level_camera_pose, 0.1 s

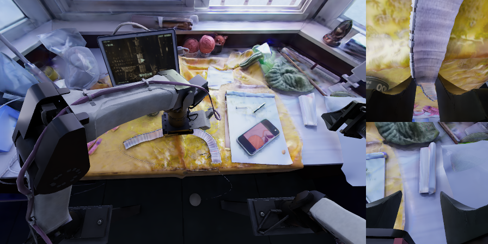R 510 432 237, 12 44 89, 99 5 -16, 66. L -48 525 218, -1 100 -2, 11 -2 -99, 29. Camera 547, 1 90 44, 100 -2 0
R627608309512544589599505484066 L488631305499600498511498401029

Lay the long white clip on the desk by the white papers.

L488631305498600499511499401021
